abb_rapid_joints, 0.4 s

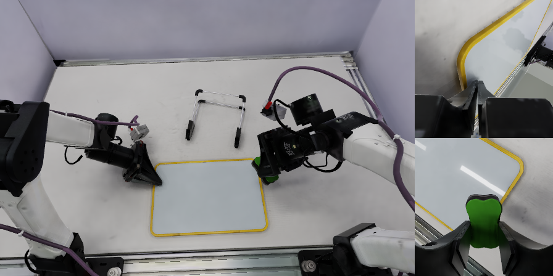R joints 21 69 43 -35 -22 2, 213 -150 96, 29 51 -81, 48 -81 -34, 32. L joints -7 107 46 -23 51 -12, 237 140 15, -2 -79 -61, 4 -61 79, 0. Camera -125 -4 719, 58 0 -82, -3 -100 -2
T_ROB_R: MoveAbsJ [21.4,69.3,43.1,-34.5,-21.7,2.4], vmax, fine, tool0;
T_ROB_R: g_MoveTo 31.9;
T_ROB_L: MoveAbsJ [-7.1,106.7,46.0,-22.6,51.4,-11.8], vmax, fine, tool0;
T_ROB_L: g_MoveTo 0.0;

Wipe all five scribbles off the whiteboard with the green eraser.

T_ROB_R: MoveAbsJ [15.8,76.6,43.3,-19.7,-41.1,17.7], vmax, fine, tool0;
T_ROB_R: g_MoveTo 0.0;
T_ROB_L: MoveAbsJ [-6.2,96.7,40.2,-11.3,59.4,-25.0], vmax, fine, tool0;
T_ROB_L: g_MoveTo 66.0;
